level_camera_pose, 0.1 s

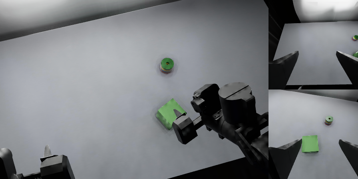R 149 612 207, -41 69 59, 83 1 56, 86. L -206 463 53, -18 66 73, 97 1 23, 86. Camera 744, 0 93 37, 100 0 0
R537653302459569559583501556086 L448616263482566573597501523086

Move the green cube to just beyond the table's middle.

R531662299455570555578501562086
